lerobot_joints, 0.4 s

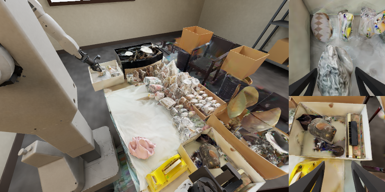R joints -30 -90 59 100 -91 -20 -7, 554 -554 192, 66 4 -75, 7 -100 0, 49. L joints 27 104 -90 -113 88 -9 -7, 287 572 84, 59 -2 -81, -2 -100 1, 70. Camera 298 -517 721, 28 64 -72, 92 -40 0
{"right_j1.pos": -30.0, "right_j2.pos": -89.7, "right_j3.pos": 59.0, "right_j4.pos": 99.6, "right_j5.pos": -90.6, "right_j6.pos": -19.6, "right_j7.pos": -7.3, "right_grip.pos": 54, "left_j1.pos": 26.9, "left_j2.pos": 104.5, "left_j3.pos": -89.6, "left_j4.pos": -112.9, "left_j5.pos": 88.2, "left_j6.pos": -8.8, "left_j7.pos": -7.4, "left_grip.pos": 78}

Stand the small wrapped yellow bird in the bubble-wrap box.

{"right_j1.pos": -30.0, "right_j2.pos": -89.7, "right_j3.pos": 59.0, "right_j4.pos": 99.6, "right_j5.pos": -90.6, "right_j6.pos": -19.6, "right_j7.pos": -7.3, "right_grip.pos": 55, "left_j1.pos": 27.2, "left_j2.pos": 111.0, "left_j3.pos": -88.7, "left_j4.pos": -118.3, "left_j5.pos": 89.3, "left_j6.pos": -7.3, "left_j7.pos": -6.2, "left_grip.pos": 80}
